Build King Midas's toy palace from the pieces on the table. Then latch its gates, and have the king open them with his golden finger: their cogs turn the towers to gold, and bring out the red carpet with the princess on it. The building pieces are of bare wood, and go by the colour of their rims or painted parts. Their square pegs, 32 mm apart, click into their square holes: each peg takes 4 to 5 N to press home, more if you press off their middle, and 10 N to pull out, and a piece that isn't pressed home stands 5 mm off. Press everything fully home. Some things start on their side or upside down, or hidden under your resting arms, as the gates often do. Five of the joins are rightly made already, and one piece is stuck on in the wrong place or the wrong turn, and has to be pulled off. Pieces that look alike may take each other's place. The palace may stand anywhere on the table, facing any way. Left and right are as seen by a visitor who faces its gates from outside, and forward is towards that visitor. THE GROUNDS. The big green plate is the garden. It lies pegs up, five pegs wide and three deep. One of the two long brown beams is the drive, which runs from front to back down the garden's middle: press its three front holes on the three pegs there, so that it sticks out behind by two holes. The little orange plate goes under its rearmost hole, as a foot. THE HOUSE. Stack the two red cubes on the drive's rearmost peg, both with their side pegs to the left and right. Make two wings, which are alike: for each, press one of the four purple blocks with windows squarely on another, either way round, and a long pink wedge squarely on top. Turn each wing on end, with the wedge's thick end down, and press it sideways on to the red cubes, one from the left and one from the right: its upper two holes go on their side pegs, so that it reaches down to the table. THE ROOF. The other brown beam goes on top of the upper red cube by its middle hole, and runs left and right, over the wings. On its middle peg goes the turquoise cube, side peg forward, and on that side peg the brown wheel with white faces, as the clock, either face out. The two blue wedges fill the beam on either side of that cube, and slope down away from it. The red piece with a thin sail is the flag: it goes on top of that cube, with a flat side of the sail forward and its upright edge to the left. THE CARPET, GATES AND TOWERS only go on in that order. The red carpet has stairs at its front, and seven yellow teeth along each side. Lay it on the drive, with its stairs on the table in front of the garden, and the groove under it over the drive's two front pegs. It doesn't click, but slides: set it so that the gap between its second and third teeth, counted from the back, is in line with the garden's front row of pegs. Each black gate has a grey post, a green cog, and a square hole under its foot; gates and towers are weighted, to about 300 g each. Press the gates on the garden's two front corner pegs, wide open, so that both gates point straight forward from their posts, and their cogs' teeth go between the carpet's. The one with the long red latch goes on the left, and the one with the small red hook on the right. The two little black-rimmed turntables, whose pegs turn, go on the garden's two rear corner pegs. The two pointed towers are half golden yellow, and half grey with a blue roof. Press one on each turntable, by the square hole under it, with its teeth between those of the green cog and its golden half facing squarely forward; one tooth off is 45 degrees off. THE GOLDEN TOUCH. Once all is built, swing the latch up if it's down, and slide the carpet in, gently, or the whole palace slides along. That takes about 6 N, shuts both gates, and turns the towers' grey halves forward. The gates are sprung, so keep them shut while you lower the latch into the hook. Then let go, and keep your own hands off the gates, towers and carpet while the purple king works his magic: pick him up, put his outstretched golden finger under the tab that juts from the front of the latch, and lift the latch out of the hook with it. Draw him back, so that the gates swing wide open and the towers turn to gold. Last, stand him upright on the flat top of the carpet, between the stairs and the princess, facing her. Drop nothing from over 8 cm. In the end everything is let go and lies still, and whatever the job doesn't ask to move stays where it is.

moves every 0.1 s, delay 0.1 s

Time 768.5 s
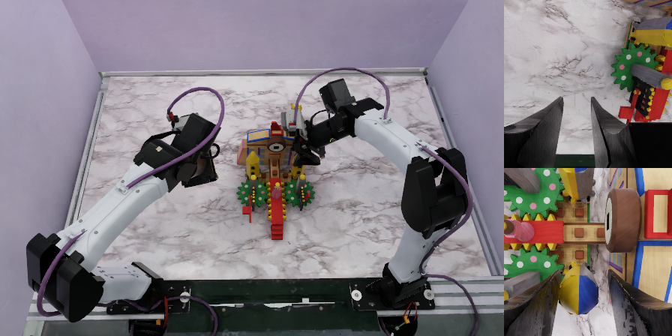C560 R530710382426567499497498600046 L475698360504584555597485517026

R513504498498502493500 L523503480498499506500
R513505498499502493500 L518502480500498506500
R513505498499502493500 L518501477501498507500
R513503498499502493500 L523501472502499508500
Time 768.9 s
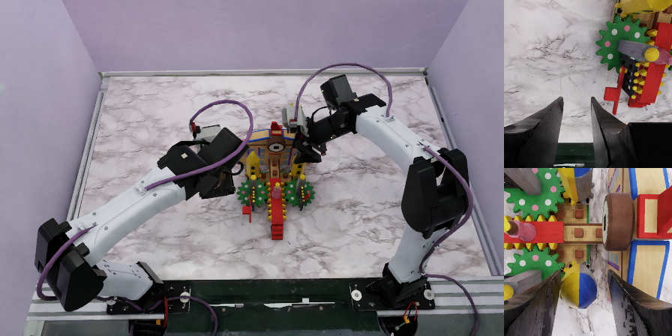C560 R530708382426567499497498600046 L485700352503585552599489513026

R512504498499502493500 L519501478501499507500
R512503498499502493500 L514502478503498507500
R513504496498502493500 L513502477505498507500
R513502496498502493500 L518502471507501508500
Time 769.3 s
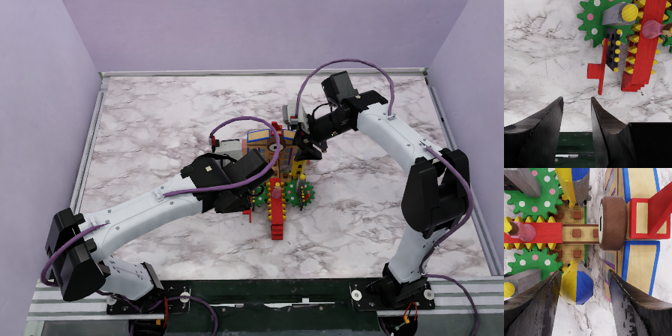C560 R530705383425567499497497600046 L494702344502585552599492508026

R513504496498502493500 L515501477506501507500
R514501496498502493500 L513507483507500507500
R514498495498502493500 L513513486509501507500
R514499495498502493500 L509510491509500506500
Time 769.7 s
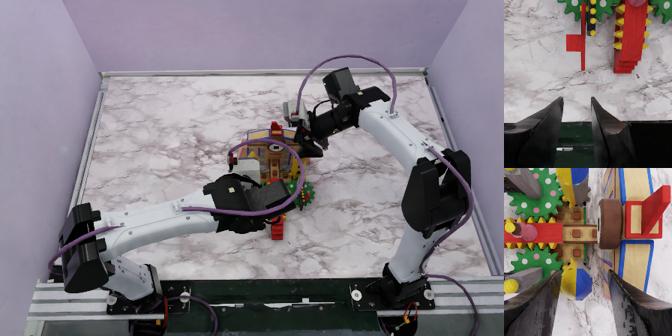C560 R530702383425567499497497600046 L501704335502584555600496502026

R514495494498502493500 L504515499507500505500
R515492493497502493500 L496518513506498504500
R517483492498502492500 L492519519505497504500
R519477491498503492500 L493517520505498504500
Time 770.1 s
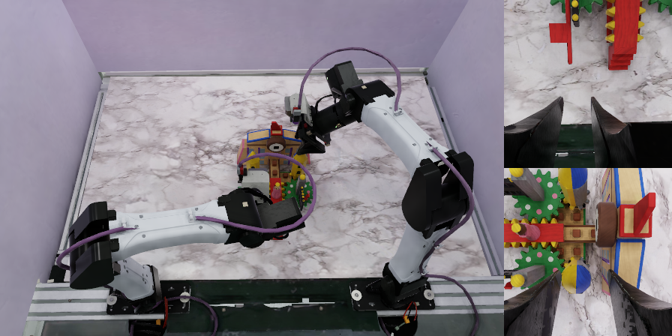C560 R531697383425567500497497600046 L504709333502582558600498500026

R530479487498508490500 L495509515504499504500
R541482484499513488500 L496506510504500504500
R542489484499514487500 L495503507504500505500
R547495485501519485500 L493503505503500505500
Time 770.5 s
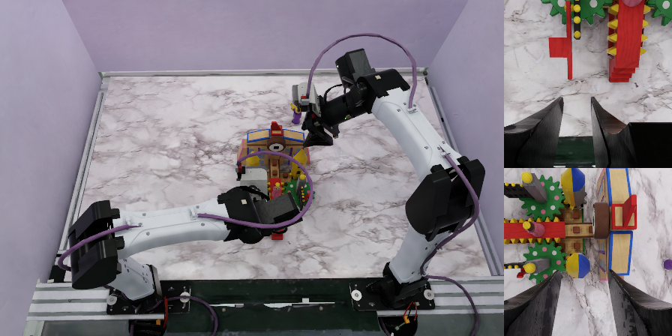C560 R535686382425566504501495600046 L504712336503581559600496501026

R551506486500523483500 L492503504503500506500
R556518487499528482500 L491503504503500506500
R558520492501531483500 L491503504503499506500
R557521496503532484500 L491503504503499506500
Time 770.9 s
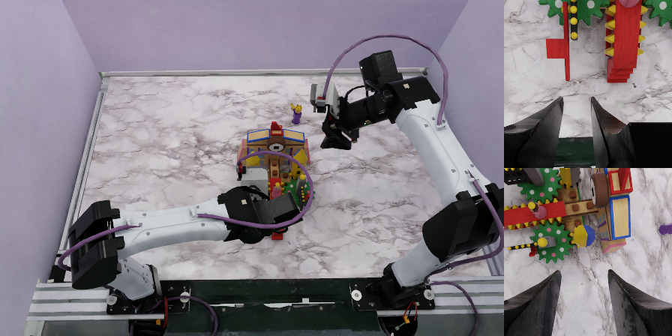C560 R545682377431570518517491598046 L505712336503581559600495501026

R556521499505533485500 L491503504503499506500
R554521500505533486500 L491503504503499506500
R552521501505532487500 L491503504503499506500
R543519503504527489500 L491503504503499506500
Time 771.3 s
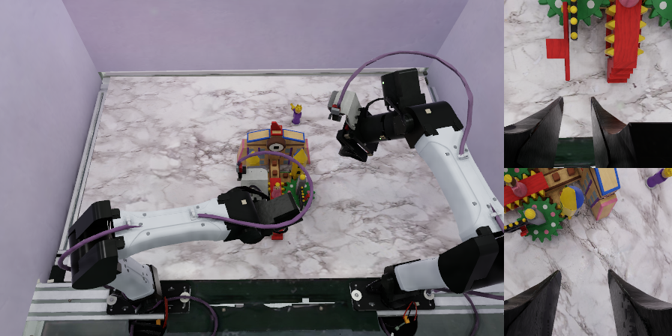C560 R557683374443573536539486591046 L505712336503581559600495501026

R539519504504524490500 L491503504503499506500
R535520504503522491500 L492503503502499506500
R534521503502521491500 L492502502501500505500
R532519503502519491500 L494501500500500503500
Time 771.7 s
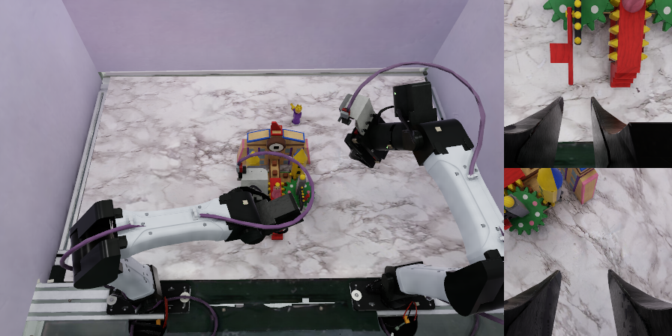C560 R564684373451573548553481583046 L504712337501580561600498501026

R529516504502517491500 L495500500
R528517503501516492500 L495500499
R527518502501515492500 L496499500
R527519501501516492500 L496499500
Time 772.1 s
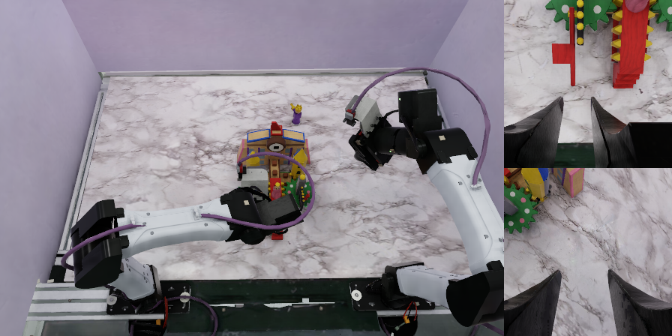C560 R567685372456572554559479578046 L504713337500579561600499501026

R527518501501516492500 L496499500
R525516502501514492500 L496499500
R522516504500512492500 L496499500
R520516504499510492500 L496499500
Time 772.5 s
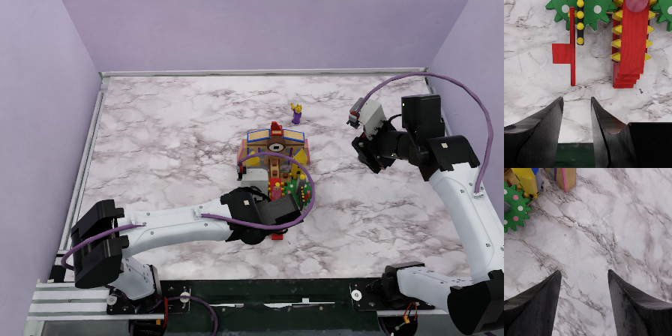C560 R570685371459571557564477574046 L504713337500579561600499501026

R519517504499510492500 L496499500
R519517503498509493500 L496499500
R519517503498509493500 L497499500
R518517503498509493500 L498499500
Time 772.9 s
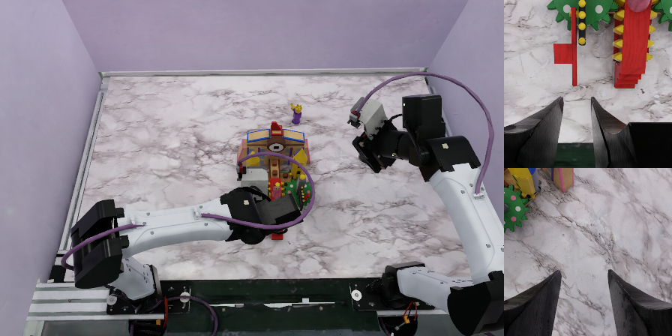C560 R570685372460571558564476573046 L503713337499580561600500501026

R517517502498509493500
R516517502498508493500
R516517502498508493500
R516517502498508493500
R516517502498508493500
R516517502498508492500
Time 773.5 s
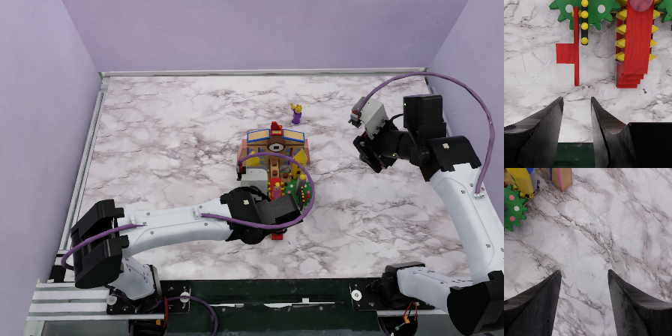C560 R571685372460571558565477573046 L503713337499580560600501501026

R516515502499508493500
R514510503500507494500
R511506504501506495500
R511504503501505495500
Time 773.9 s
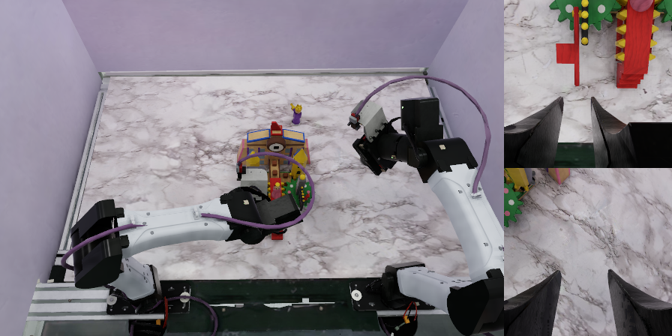C560 R572688372463573558566477571046 L503713337499580560600501501026

R510504503501505495500
R510505503500505495500
R510504502500505495500
R510504502500505495500
R510504502500505495500
R510504502500505495500
R509504502500504495500
R509504502500504495500
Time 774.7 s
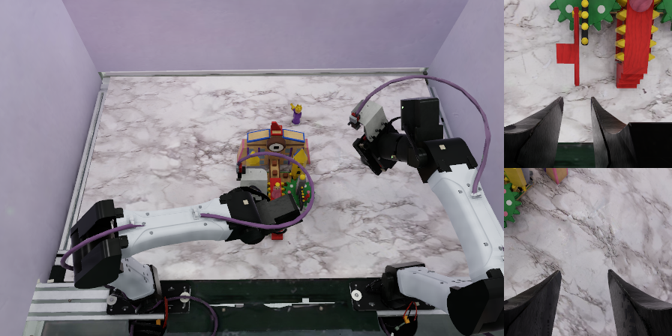C560 R572688372464573558567476571046 L503713337499580561600500501026

R508504502500504496500
R507504502500503496500
R507504502500503497500
R506504501500503497500
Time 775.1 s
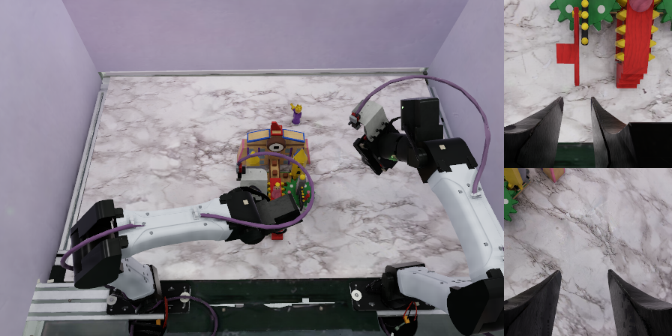C560 R573688372466573559567475570046 L503713337499580561600500501026

R506504501500503497500 L500502501501500500500
R506504501500503497500 L500505503
R506504502500503497500 L501508505502500500500
R506504501500503497500 L502511506
R505504501500502497500 L504511508
R505503501500502497500 L505511508
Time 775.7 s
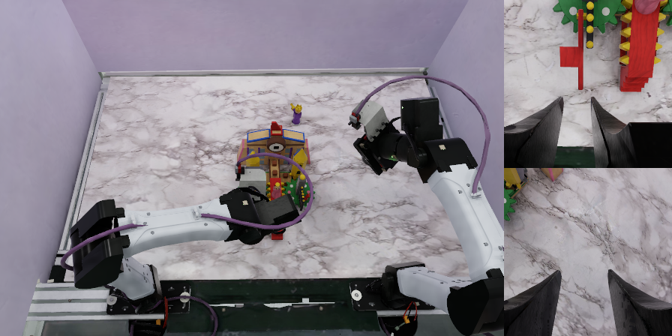C560 R574689372467573559567475569046 L502714338498579561600501502026

R504503501500502498500 L505511509
R504503501 L505511508
R504503501 L505512507
R504503501 L505513507
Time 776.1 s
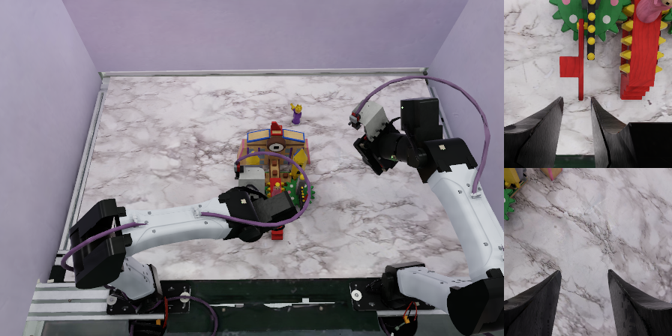C560 R574689372467574559568475569046 L501716340498578562600501502026

R504503501 L506513505
R504503501 L506511503
R504503501 L506510501
R503502501 L505509501
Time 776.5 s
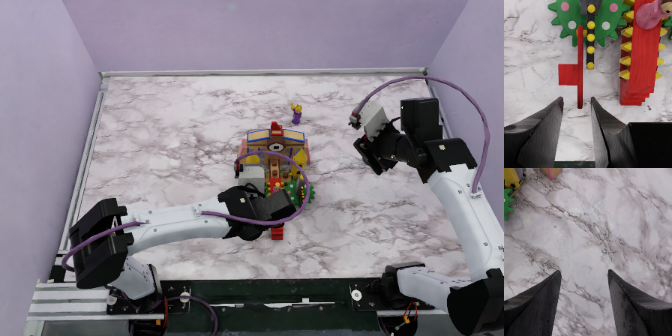C560 R574689372467574559568475569046 L502717342499578563600500502026

R503501501 L504509500
L504510500
L504510500
L504510500
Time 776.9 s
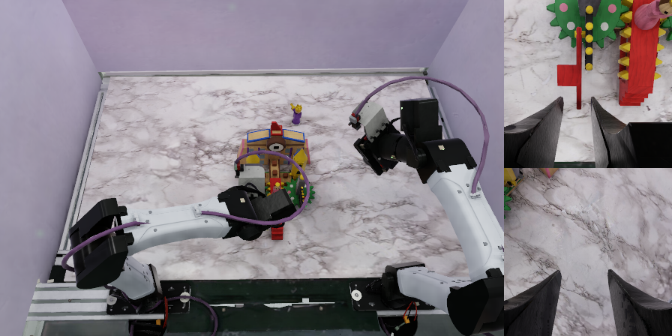C560 R574689372469574559568474568046 L502717342499578563600499502026

L504510500
L503510500
L503508499
L502505499
L503501499
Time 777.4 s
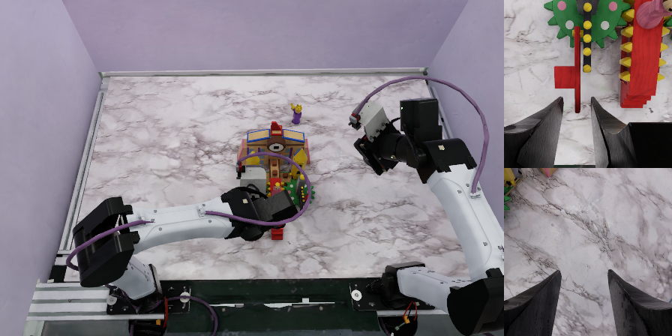C560 R575689372469574560568474568046 L502719342498578562600501502026

L502501499
L502501499
L502502499
L502501499
L502501499
L502501499
L502502499
L502502499
L502501499
L502502499
L502502499
L502502499
L502502499
L502501499500500500474
L501501499500500500474
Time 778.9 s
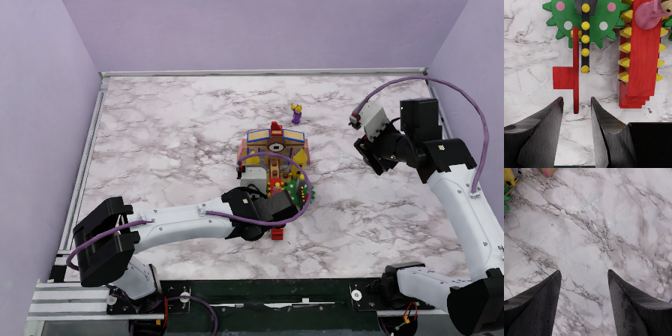C560 R575689372469574560568474568046 L502719342499578563600501502021

L501501499500500499485
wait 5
L501498499494500499496
L501495499489500499496
L501492500483500499496
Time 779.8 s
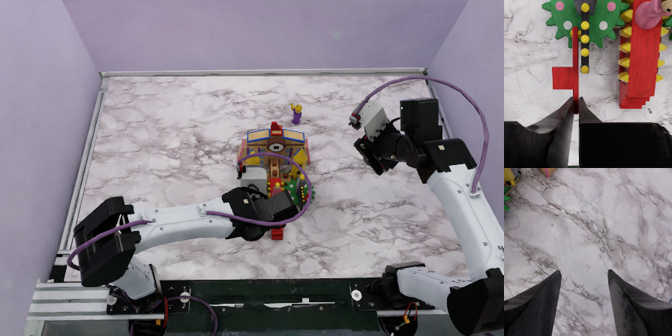C560 R575689372469574560568474568046 L503719342499579562600501501005

L501491500480500499496
L501490500479501500496
L501491500479501500496
L501491501479500500496
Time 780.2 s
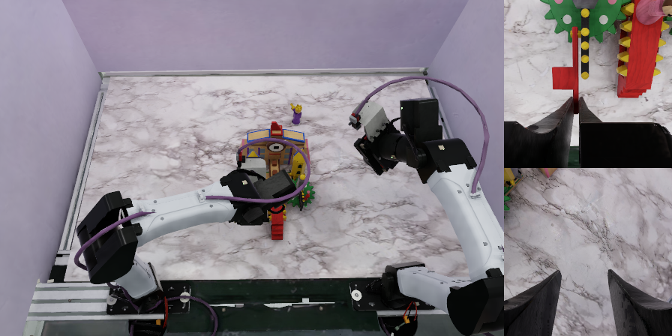C560 R575689372469574560568474568046 L503717342499588547600500502005

L501491501479500499496
L501491502480501499496
L501491502480501499496
L501491503480501499496
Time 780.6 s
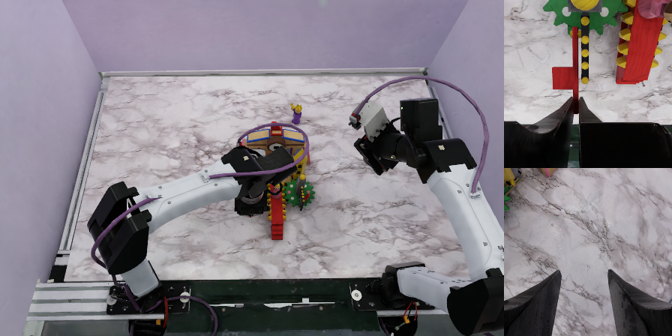C560 R575689372469574560568474568046 L503714343499596529600500502005

L501491503480500499496
L501492504480501499496
L501492504480501499496
L501494503486501499496
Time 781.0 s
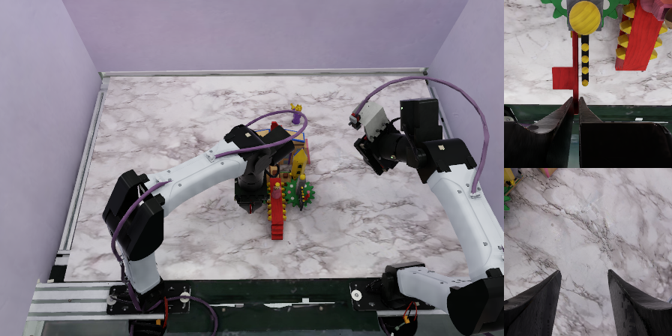C560 R575689372469574560568474568046 L503712344499600509600501502005

L501496502491500499496
L501498501496500499496
L501498501
L501498501
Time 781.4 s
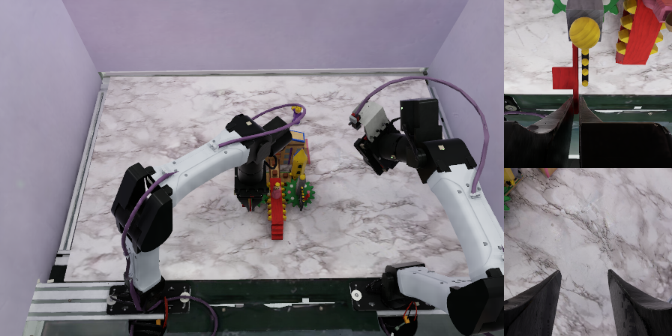C560 R575689372469574560568474568046 L503711345500600501600500501005

L501498501
L502498501
L502498501
L501499500
hold
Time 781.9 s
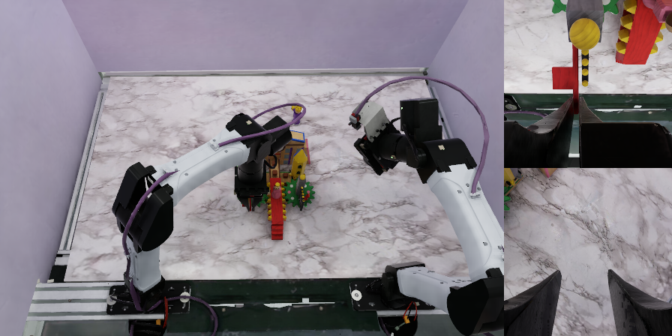C560 R575689372469574560568474568046 L503711345500600500600500501005

hold
hold
hold
hold
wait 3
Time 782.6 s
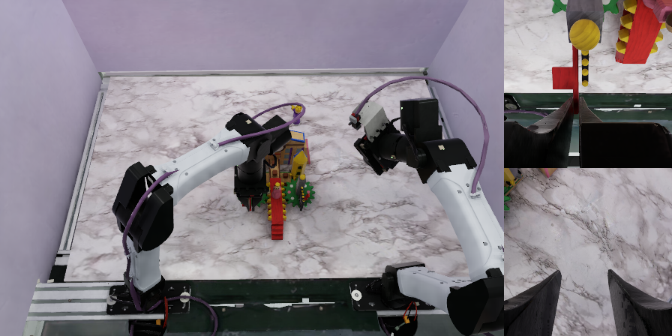C560 R575689372469574560568474568046 L503711345500600499600500502005

hold
hold
L501499501500500500522
L501499501500500500522
L501499500501500500519
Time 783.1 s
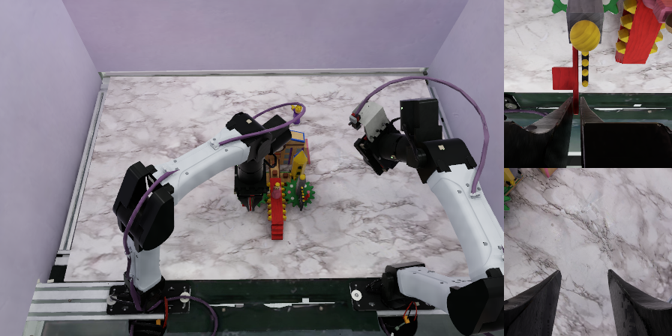C560 R575689372469574560568474568046 L503711345500600499600500502015

L501498499
L501496499
L500496498
L500496497
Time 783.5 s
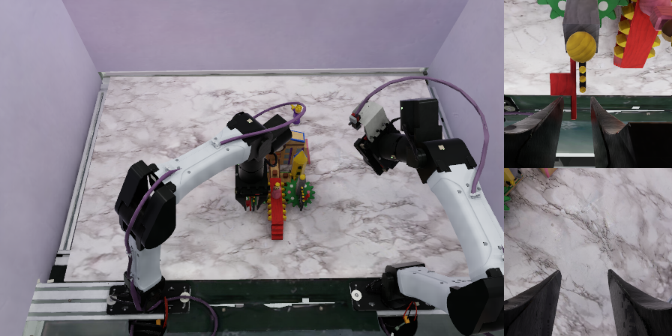C560 R575689372469574560568474568046 L503712346500600499600500502026

L500496497
L500496497
L501488498
L501479498
L500466500
L496458500501500500500
R495503496500498498460 L483462505502497498500
R489506492500496496460 L471470510504495497500
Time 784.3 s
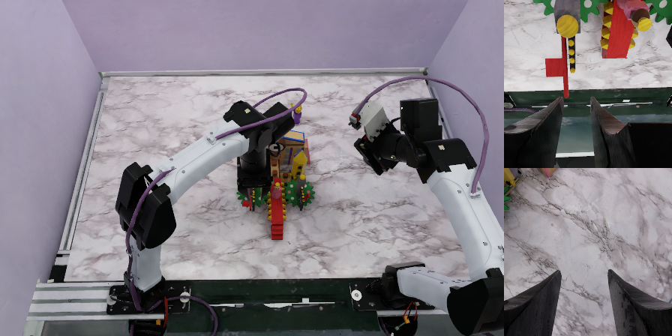C560 R575689372469574560568474568039 L506702349505600504600495502026

R485509488500495494467 L462475515506494496500
R478514481500492491500 L459475517510494493500
R475515476501490489500 L459476518514495491500
R477513475502491488500 L463483517514495492500
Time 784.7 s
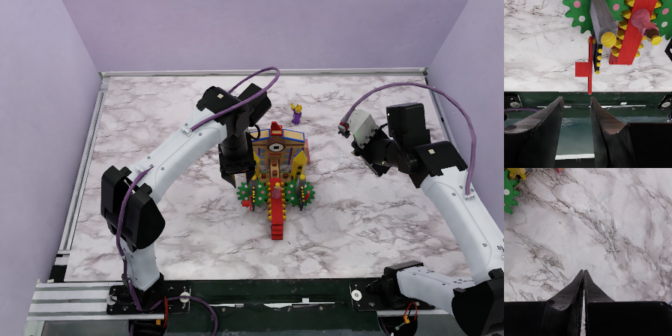C560 R570693369470577556562471573000 L495696355508599509599491512026

R478514475503491487500 L465487520516495492500
R479515476504491486500 L467491522518495492500
R482515478504492487500 L469493520518496493500
R481515478505492487500 L467491520520496494500
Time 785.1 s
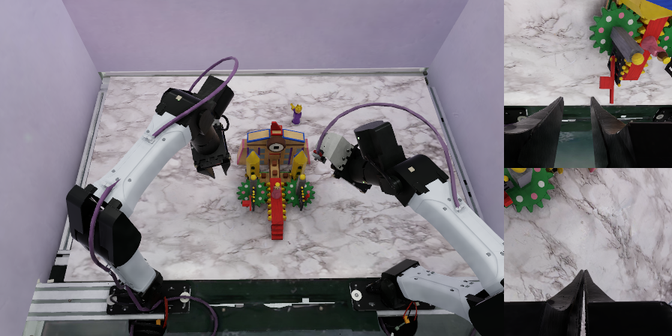C560 R560698361471580553546464581000 L482694361512597522597483519026

R481514479507493487500 L466489521522496495500
R483512480508493489500 L469491519520496496500
R483511480509493489500 L466491518521495497500
R483510480511493489500 L465491518522495498500
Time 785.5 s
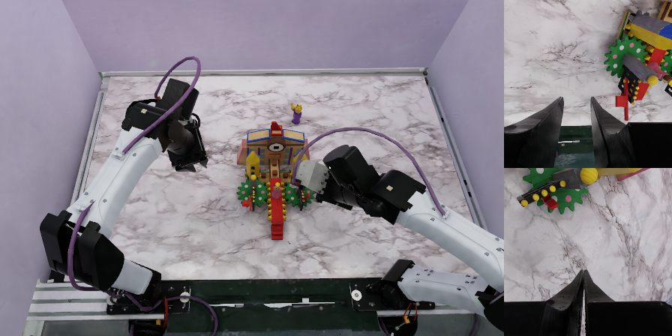C560 R552704353474581552530456585000 L470693365514592538594476524026

R485507483511494490500 L469493515520496499500
R482508481512492490500 L470491513520496500500
R481509481514491489500 L472491513521496500500
R486507486512494491500 L480493511516498501500
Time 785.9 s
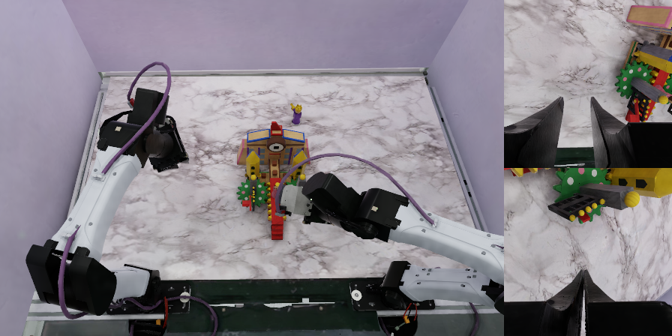C560 R545706346474579556515446583000 L459692368511585552592471528026

R484506484513493491500 L484493510515498501500
R482503484515493492500 L488491510514499501500
R486501487513494494500 L490495508511499501500
R483505484514492494500 L494494506509500501500
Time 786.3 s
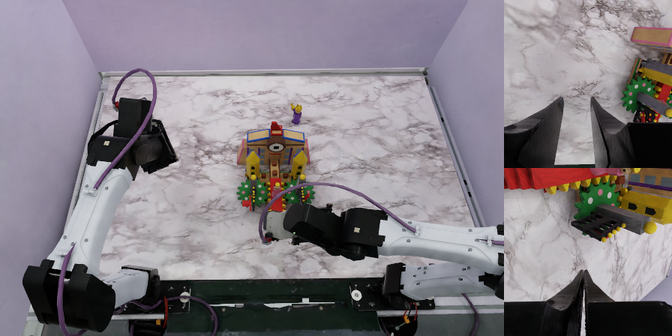C560 R537709339473575560499438578000 L453692369508580560591469529026

R482505484516492495500 L499492506507501501500
R485504487515494496500 L501494505506502501500
R481509483516492496500 L501495504505502501500
R481510485517492498500 L501495504505502500500
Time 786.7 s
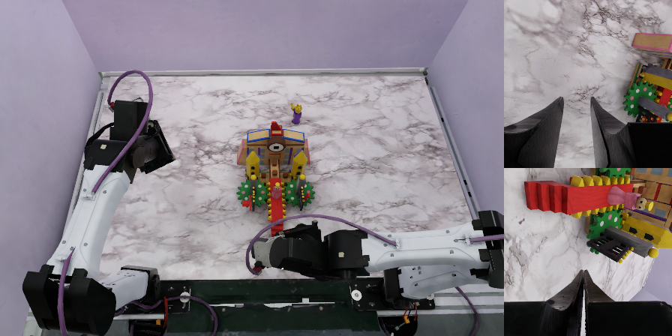C560 R530712332469571564487431571000 L452692369507578562591469529026

R483508488516493498500 L501495504505501500500
R481514484516491499500 L501495504505501500500
R481514486517491500500 L501495504505501500500
R483514487517491500500 L501495504505501500500
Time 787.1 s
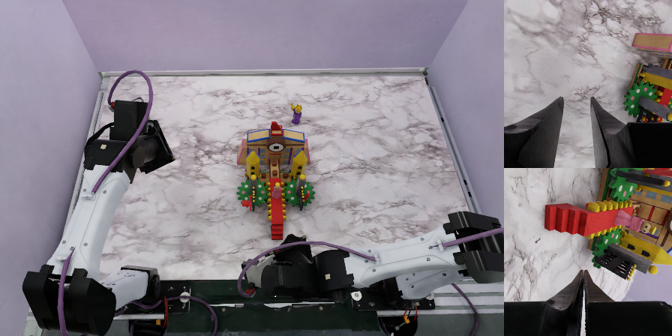C560 R524718327464564568478424561000 L451692369507578562591469528026

R486516492516492500500 L501495504505501500500
R488512499514493502500 L501495504505501500500
R490509502512495502500 L501496503504501500500
R493505506510496502500 L501497501503501500500
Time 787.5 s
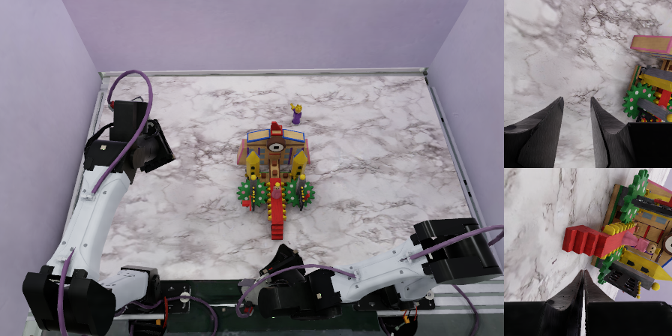C560 R520726324459558570472419551000 L452691370507577564591469528026

R494501508508497502500 L501498501
R498499510507499502500
R500499511506500501500
R502499511505501500500
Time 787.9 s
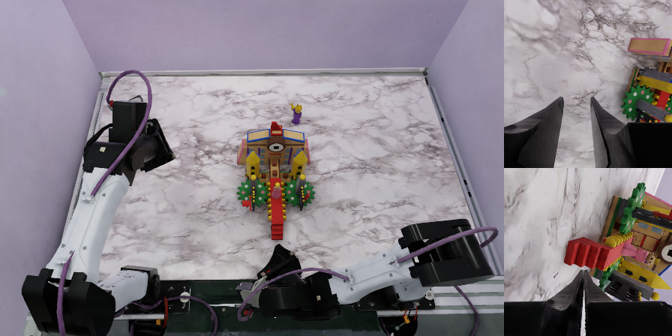C560 R517728324454554571472416547000 L452690370507575565591468527026

R504500511505501499500
R505501510505500498500
R505502511504500498500
R505502509504500498500
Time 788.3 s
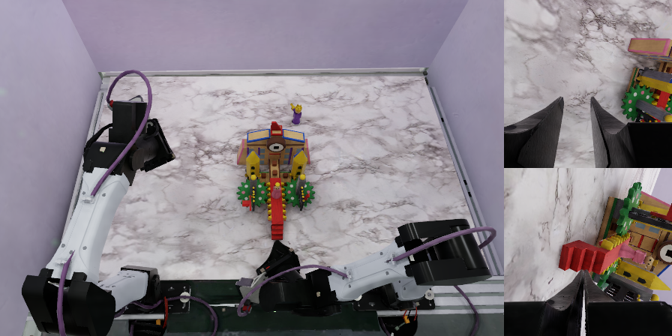C560 R517728327454552572473415545000 L452690371507575566591468527026

R504501506503500498500
R503501503502499498500
R504501502502500497500
R504502502502500497500
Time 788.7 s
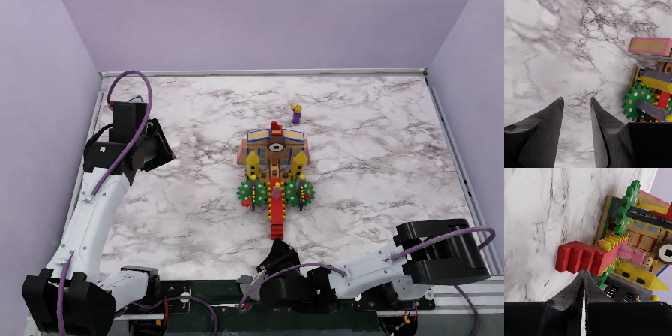C560 R517728329454551573474414544000 L452690370507575565591468527026

R505502502502500497500
R505501502502500497500
R505501502502500498500
R505501501
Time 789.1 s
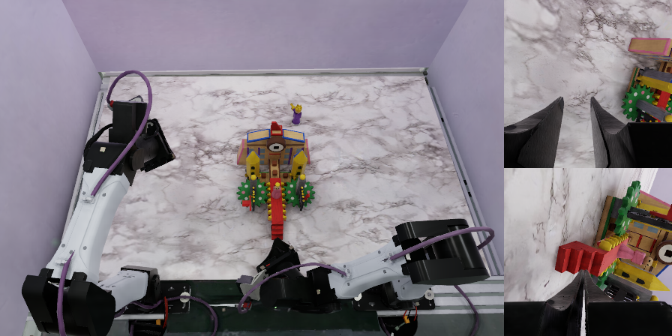C560 R517728329454551573473414544000 L452690370507575565591468527026

R505501501
R505501502502500497500
R505501502502500497500
R505501502502500497500
R505501501502500497500
R505501501
R505501501
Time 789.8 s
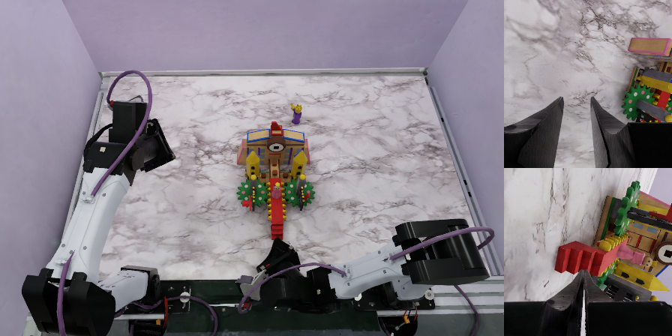C560 R517728329454551573473414544000 L452690370507575565591468527026

R505501501
R505501501
R505501501
R504500501
R503500501
R502499501
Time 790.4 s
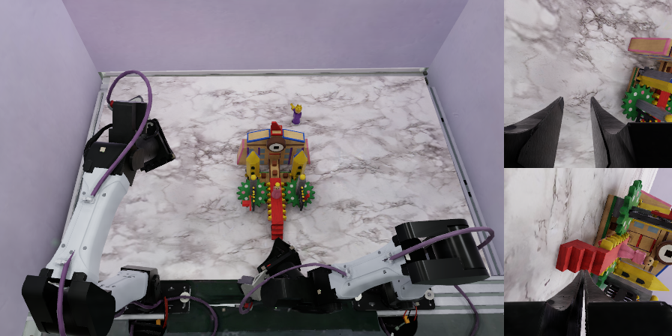C560 R518729329454551573472414543000 L452690370507575565591468526026

R502499501
R502499501
R502499501
R502499501
R502503505
R501507509
R500510512
R497511514
R493505510499499504500
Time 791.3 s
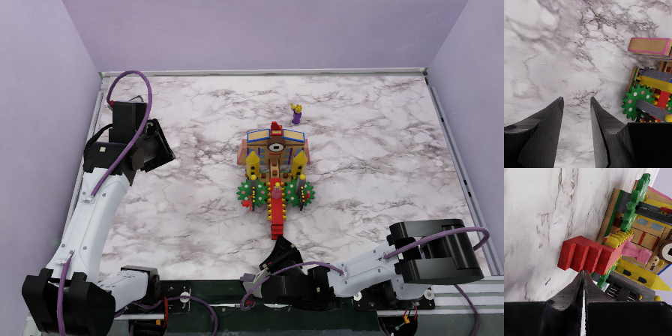C560 R520731332458552574469415542000 L452690370507575565591468526026

R491501506499498505500
R489499503498498505500
R490499503498498505500
R491500505498498504500
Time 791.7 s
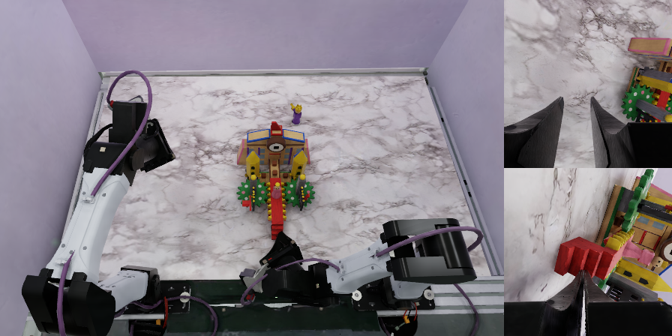C560 R520732334458551575469414541000 L452690370507575565591468526026

R492499506498498504500
R493499506498498504500
R494499507498499503500
R495498509498500504500
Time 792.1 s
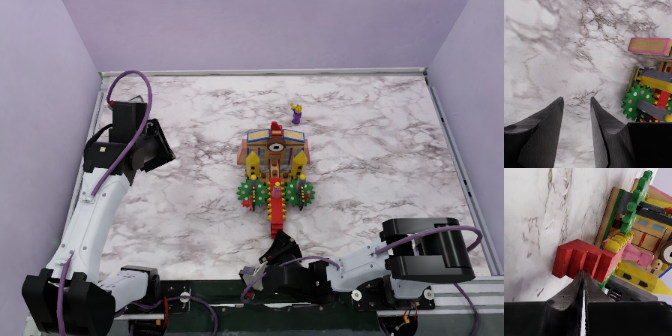C560 R520732336457551575469414541000 L452690370507575565591468526026

R495498511499500504500
R496497513499501504500
R497496513500501503500
R497496513500501503500
